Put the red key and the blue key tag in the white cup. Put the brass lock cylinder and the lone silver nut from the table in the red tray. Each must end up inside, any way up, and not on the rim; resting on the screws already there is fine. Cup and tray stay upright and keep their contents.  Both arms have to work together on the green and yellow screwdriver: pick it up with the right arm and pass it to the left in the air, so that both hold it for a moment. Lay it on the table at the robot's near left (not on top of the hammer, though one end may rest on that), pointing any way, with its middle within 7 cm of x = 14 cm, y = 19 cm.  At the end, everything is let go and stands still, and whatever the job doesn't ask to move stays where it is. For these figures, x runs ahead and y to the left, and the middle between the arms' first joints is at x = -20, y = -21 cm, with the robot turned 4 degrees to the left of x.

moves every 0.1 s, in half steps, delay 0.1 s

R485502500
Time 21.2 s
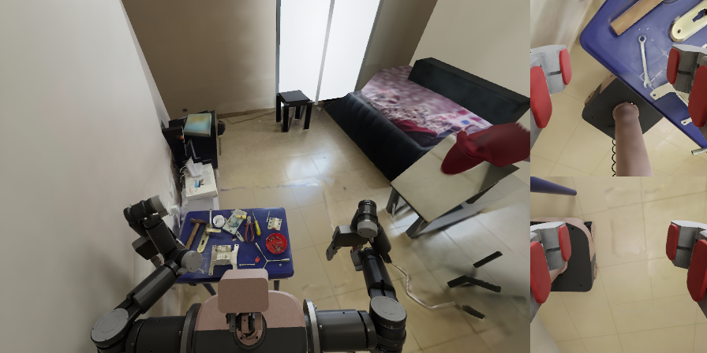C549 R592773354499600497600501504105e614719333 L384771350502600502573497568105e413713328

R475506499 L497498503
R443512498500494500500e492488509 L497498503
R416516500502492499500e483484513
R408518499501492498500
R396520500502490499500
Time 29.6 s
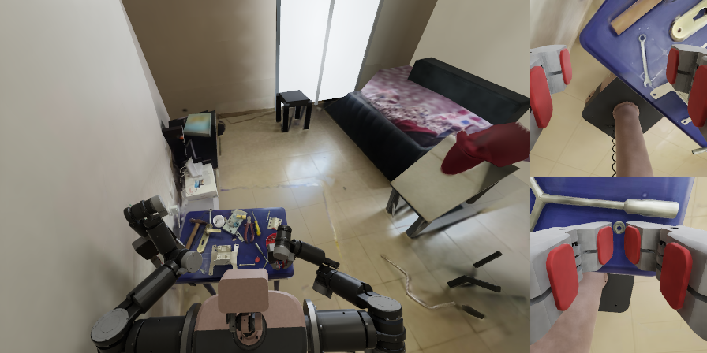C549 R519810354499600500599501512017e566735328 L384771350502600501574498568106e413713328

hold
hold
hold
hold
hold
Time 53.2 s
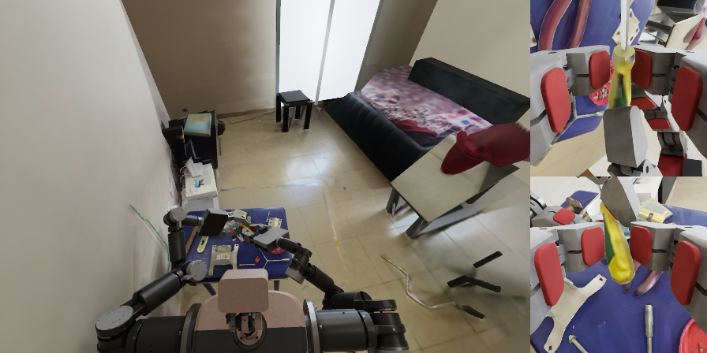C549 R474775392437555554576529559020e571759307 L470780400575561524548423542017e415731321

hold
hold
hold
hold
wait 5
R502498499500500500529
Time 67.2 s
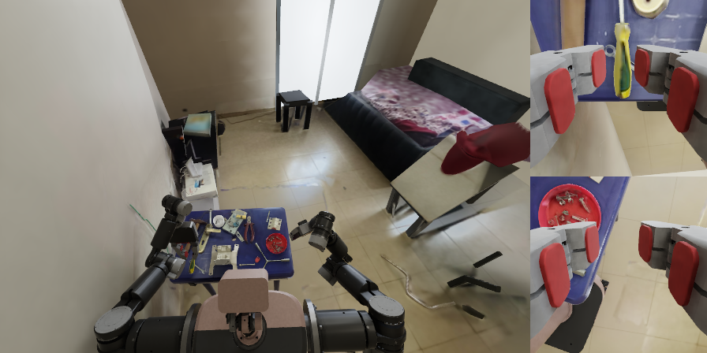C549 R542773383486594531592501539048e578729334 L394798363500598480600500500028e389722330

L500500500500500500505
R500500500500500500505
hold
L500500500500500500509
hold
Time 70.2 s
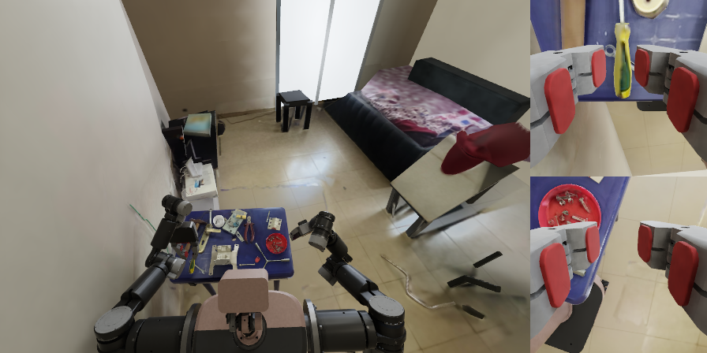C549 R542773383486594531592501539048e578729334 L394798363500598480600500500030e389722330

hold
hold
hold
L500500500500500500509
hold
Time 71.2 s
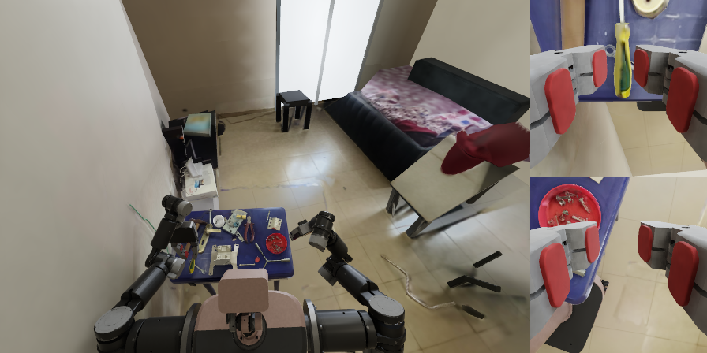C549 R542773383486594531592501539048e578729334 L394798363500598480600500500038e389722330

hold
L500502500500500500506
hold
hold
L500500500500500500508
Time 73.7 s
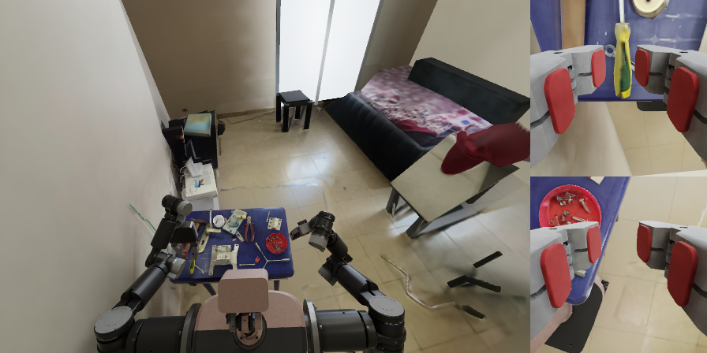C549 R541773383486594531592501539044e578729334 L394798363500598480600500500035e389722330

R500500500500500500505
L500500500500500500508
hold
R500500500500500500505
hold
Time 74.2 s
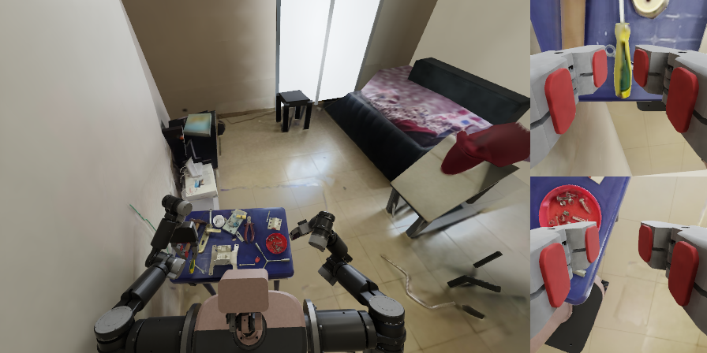C549 R541773383486594531592501539047e578729334 L394798363500598480600500500037e389722330

hold
L500500500500500500506
hold
hold
L500500500500500500510
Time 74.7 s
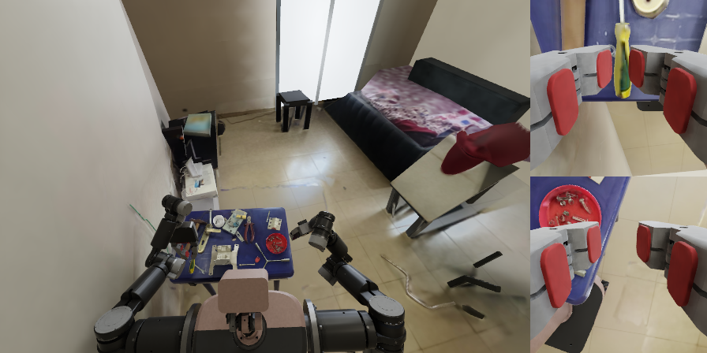C549 R541773383486594531592501539044e578729334 L394798363500598480600500500031e389722330

R500500500500500500505
hold
L500500500500500500506
hold
L500500500500500500506
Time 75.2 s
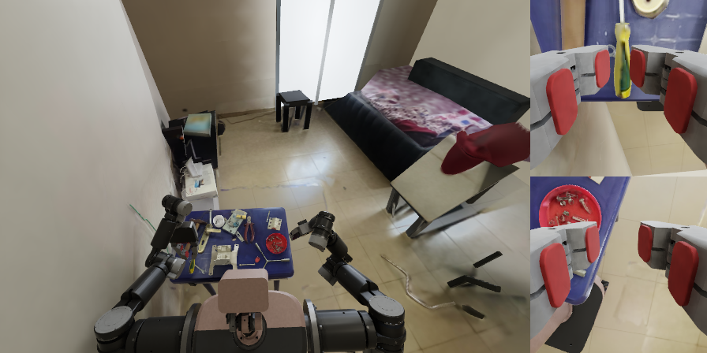C549 R541773383486594531592501539048e578729334 L394798363500598480600500500032e389722330

hold
hold
L500500500500500500509
hold
hold
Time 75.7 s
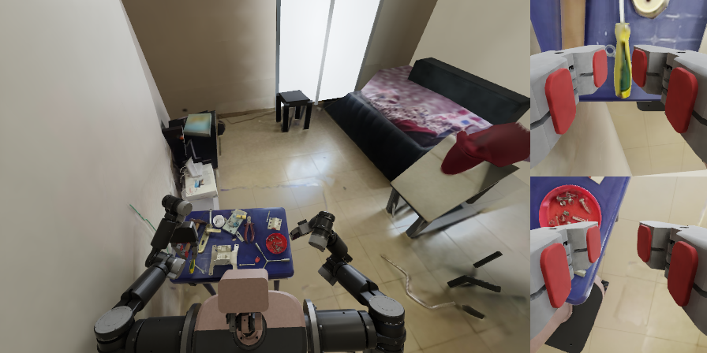C549 R541773383486594531592501539043e578729334 L394798363500598480600500500030e389722330

R500500500500500500505 L500500500500500500508
hold
hold
R500500500500500500505
hold
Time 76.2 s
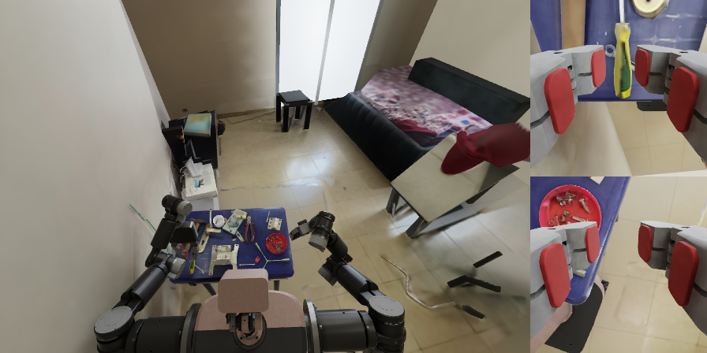C549 R541773383486594531592501539048e578729334 L394798363500598480600500500026e389722330

L500500500500500500507
hold
hold
L500500500500500500510
hold
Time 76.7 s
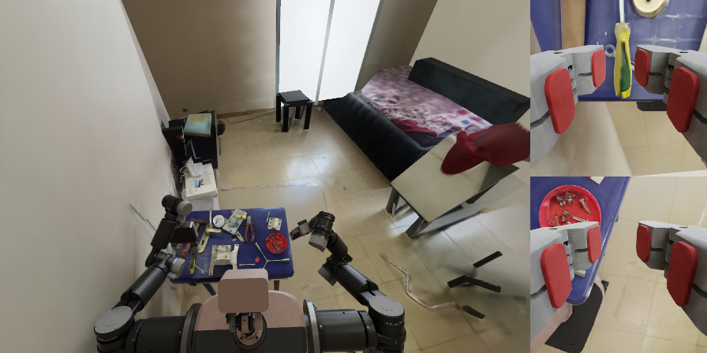C549 R541773383486594531592501539045e578729334 L394798363500598480600500500033e389722330

hold
L500500500500500500507
hold
R500500500500500500505 L500500500500500500505
hold
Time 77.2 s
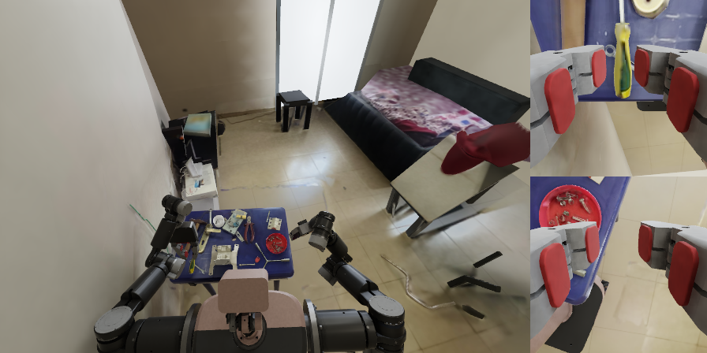C549 R541773383486594531592501539048e578729334 L394798363500598480600500500037e389722330

hold
L500500500500500500509
hold
hold
L500500500500500500510
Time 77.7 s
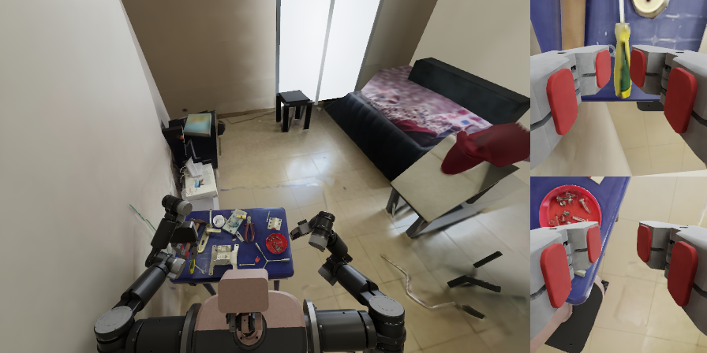C549 R541773383486594531592501539042e578729334 L394798363500598480600500500038e389722330

R498500501500500500506
hold
hold
hold
L500500500500500500508
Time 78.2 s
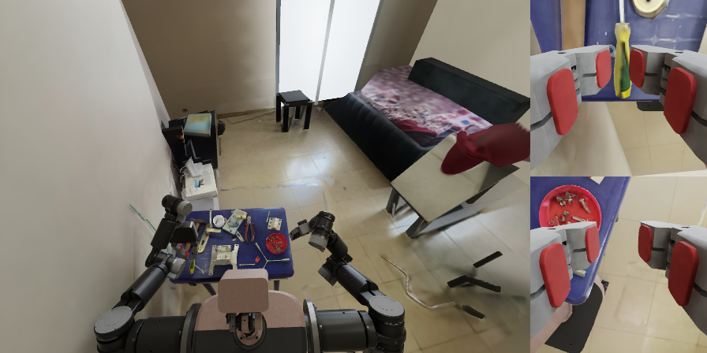C549 R541773383486594531592501539048e578729334 L394798363500598480600500500038e389722330

hold
hold
L500500500500500500510
hold
hold
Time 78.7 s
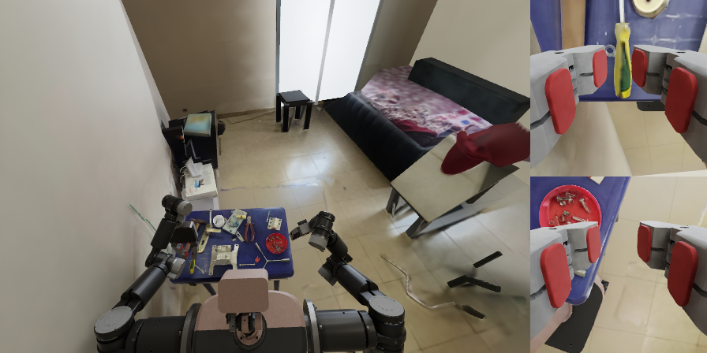C549 R541773383486594531592501539045e578729334 L394798363500598480600500500032e389722330

R502500499500500500505 L500500500500500500506
hold
L500500500500500500505
R500500500500500500505
hold
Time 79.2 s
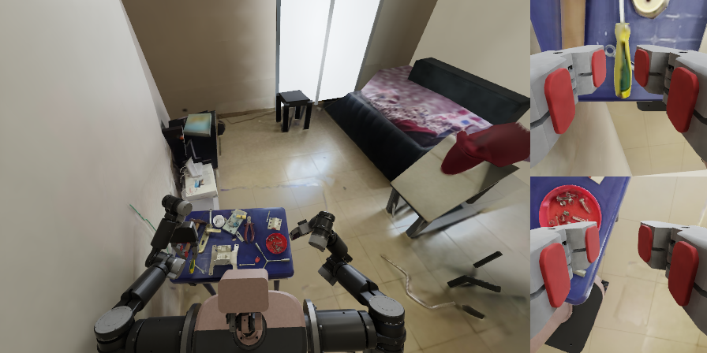C549 R541773383486594531592501539048e578729334 L394798363500598480600500500026e389722330

L500500500500500500508
hold
hold
L500500500500500500509
hold
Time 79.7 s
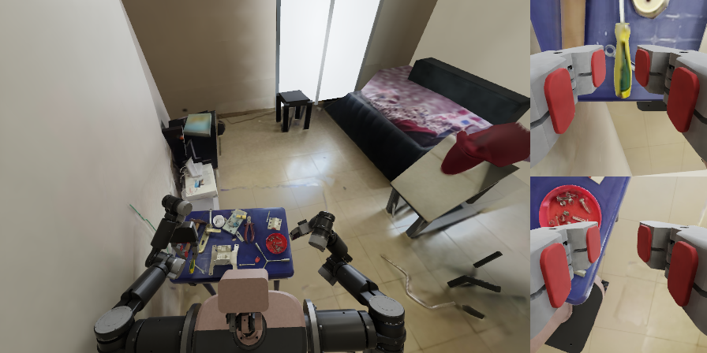C549 R541773383486594531592501539043e578729334 L394798363500598480600500500032e389722330

R500500500500500500505
L500500500500500500507
hold
hold
hold
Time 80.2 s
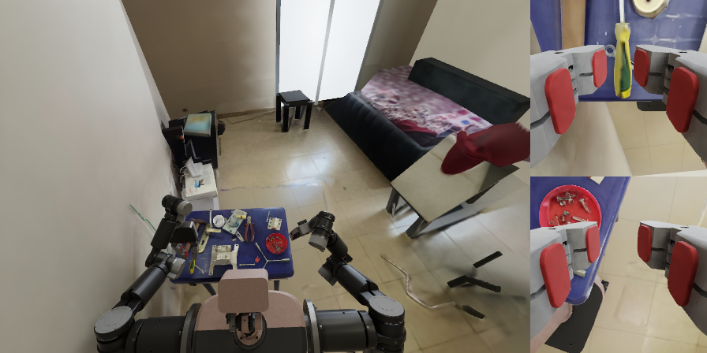C549 R541773383486594531592501539047e578729334 L394798363500598480600500500036e389722330

hold
L500500500500500500506
R500500500500500500505
hold
L500500500500500500510
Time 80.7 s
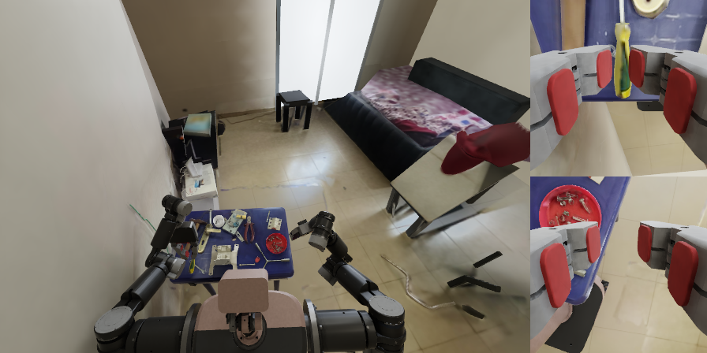C549 R541773383486594531592501539043e578729334 L394798363500598480600500500037e389722330

R500500500500500500505
hold
L500500500500500500506
hold
L500500500500500500506
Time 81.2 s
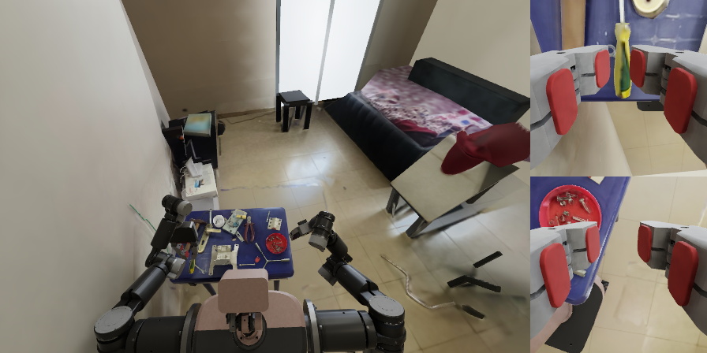C549 R541773383486594531592501539048e578729334 L394798363500598480600500500037e389722330

hold
hold
L500500500500500500508
hold
hold
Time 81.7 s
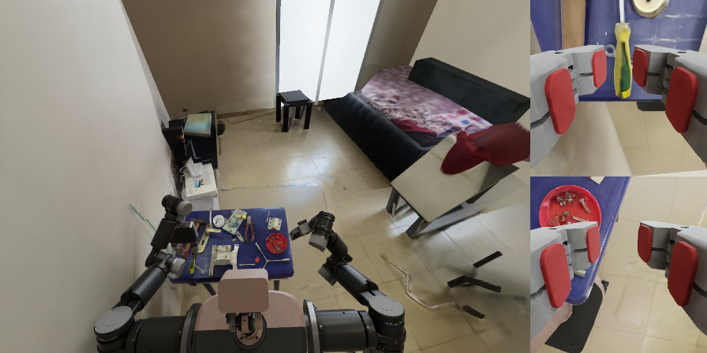C549 R541773383486594531592501539044e578729334 L394798363500598480600500500030e389722330

R500500500500500500506 L500500500500500500510
hold
hold
L500500500500500500506
hold
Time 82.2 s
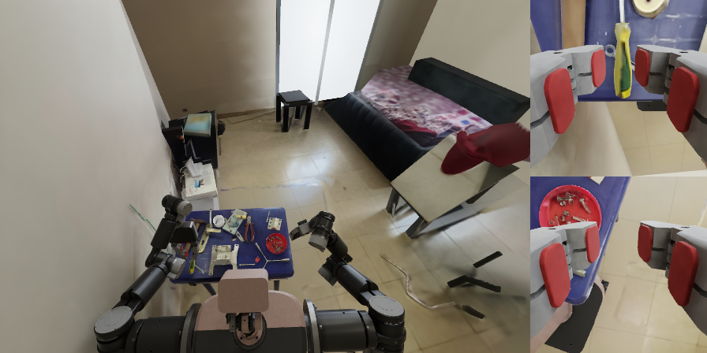C549 R541773383486594531592501539048e578729334 L394798363500598480600500500028e389722330

L500500500500500500505
hold
hold
L500500500500500500509
hold
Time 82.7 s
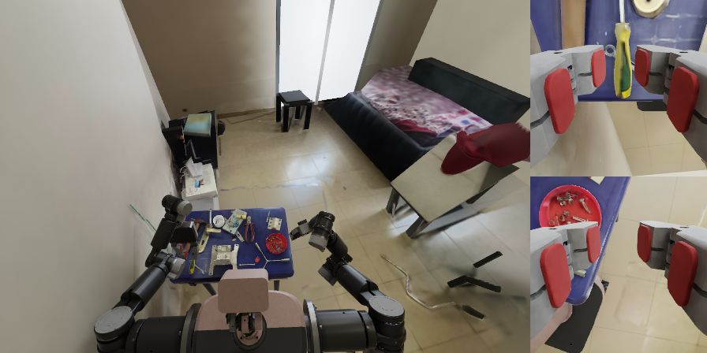C549 R541773383486594531592501539043e578729334 L394798363500598480600500500033e389722330

R500500500500500500505
L500500500500500500509
hold
R500500500500500500505
hold
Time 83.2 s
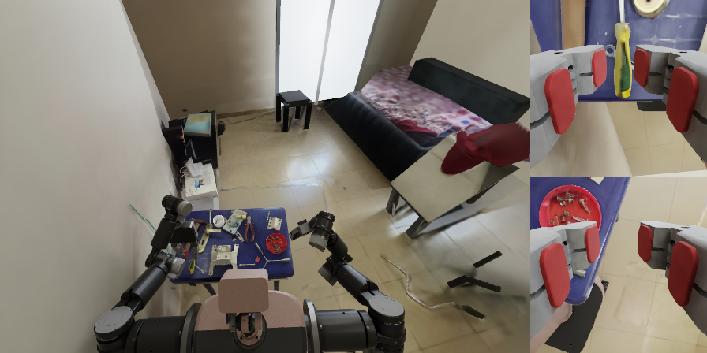C549 R541773383486594531592501539048e578729334 L394798363500598480600500500037e389722330

hold
L500500500500500500507
hold
hold
L500500500500500500510
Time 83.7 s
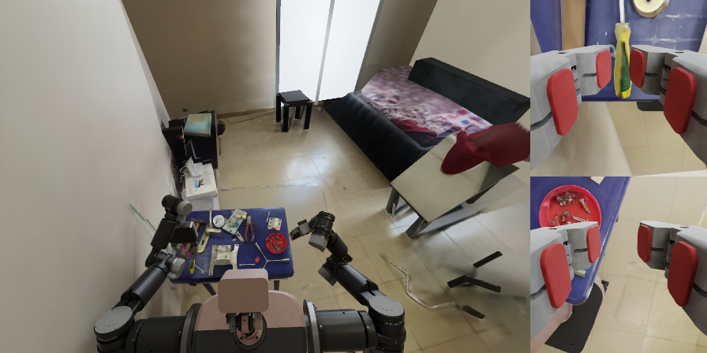C549 R541773383486594531592501539044e578729334 L394798363500598480600500500031e389722330

R500500500500500500505
hold
L500500500500500500506
hold
hold
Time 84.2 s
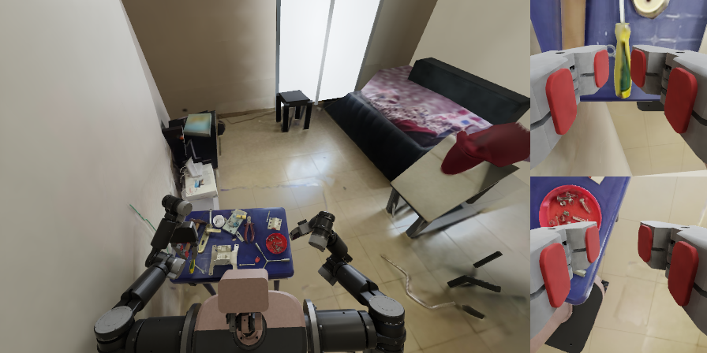C549 R541773383486594531592501539048e578729334 L394798363500598480600500500033e389722330

hold
hold
L500500500500500500508
hold
hold
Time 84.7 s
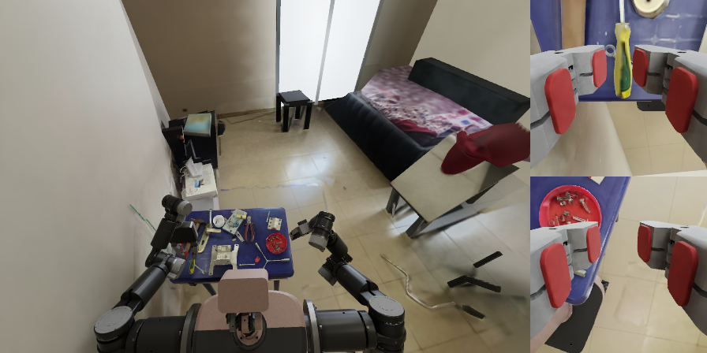C549 R541773383486594531592501539044e578729334 L394798363500598480600500500030e389722330

R498500501500500500505 L500500500500500500510
hold
hold
R500500500500500500505
hold
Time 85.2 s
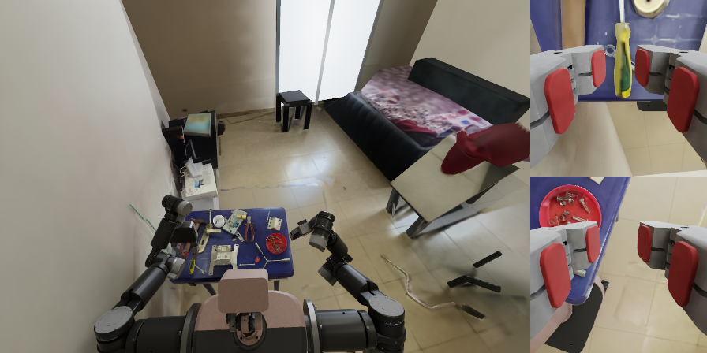C549 R541773383486594531592501539047e578729334 L394798363500598480600500500033e389722330

L500500500500500500506
hold
hold
L500500500500500500507
hold
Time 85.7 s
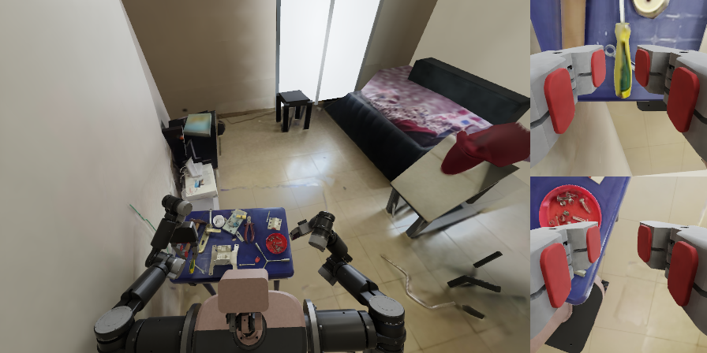C549 R541773383486594531592501539043e578729334 L394798363500598480600500500036e389722330

R500500500500500500505
L500500500500500500509
hold
hold
L500500500500500500509
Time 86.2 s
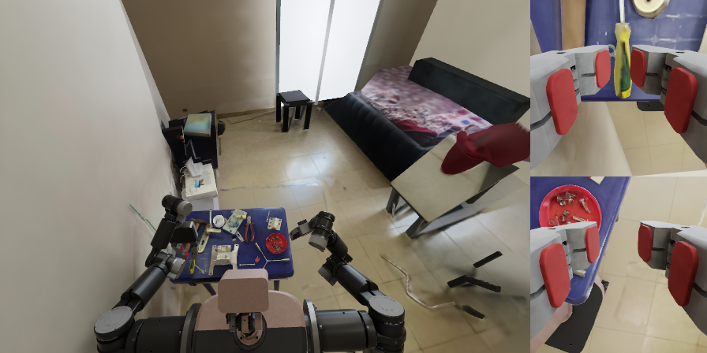C549 R541773383486594531592501539048e578729334 L394798363500598480600500500032e389722330

hold
hold
L500500500500500500505
hold
L500500500500500500505
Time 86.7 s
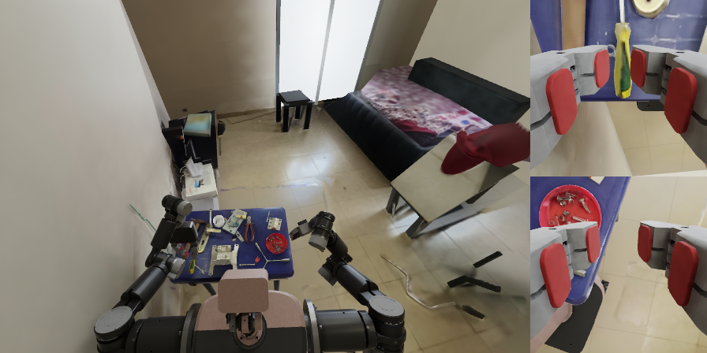C549 R541773383486594531592501539043e578729334 L394798363500598480600500500036e389722330

R500500500500500500505
hold
L500500500500500500506
hold
hold
